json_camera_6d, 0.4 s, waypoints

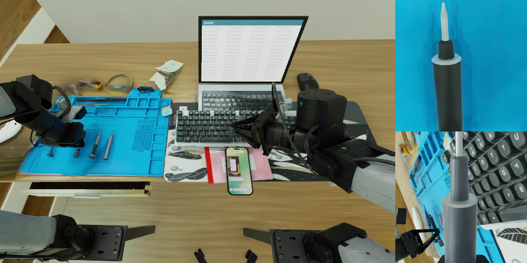R 106 -11 470, -73 -18 66, 36 72 59, 13. L -382 40 572, 1 43 90, 100 1 -1, 10. Camera 551, -1 -45 -89
{"right": {"position": [0.106, -0.011, 0.470], "rotation": [0.578, -0.670, 0.466, 0.358, 0.722, 0.593], "gripper": 0.013}, "left": {"position": [-0.382, 0.040, 0.572], "rotation": [0.017, -0.902, 0.432, 1.000, 0.012, -0.015], "gripper": 0.010}}

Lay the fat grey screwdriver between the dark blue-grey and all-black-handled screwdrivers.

{"right": {"position": [0.097, -0.023, 0.451], "rotation": [0.535, -0.715, 0.450, 0.326, 0.666, 0.671], "gripper": 0.000}, "left": {"position": [-0.382, 0.044, 0.580], "rotation": [0.027, -0.895, 0.446, 1.000, 0.020, -0.019], "gripper": 0.000}}
